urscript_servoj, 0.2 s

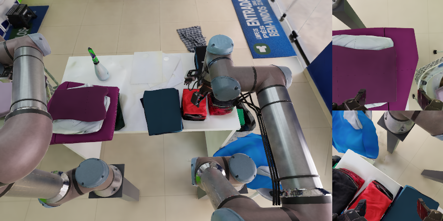R joints 90 -120 117 -86 -90 -34, 278 -172 305, -1 0 -100, -57 82 1, 87. L joints 112 -93 98 -94 -90 24, 384 603 303, -1 0 -100, 3 100 0, 87. Camera -162 -3 1011, 49 0 -87, -3 -100 -1
servoj([1.5697, -2.0910, 2.0354, -1.5032, -1.5736, -0.5968]) # right
rq_move(2) # right
servoj([1.9502, -1.6222, 1.7104, -1.6469, -1.5643, 0.4238]) # left
rq_move(0) # left

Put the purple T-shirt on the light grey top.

halt
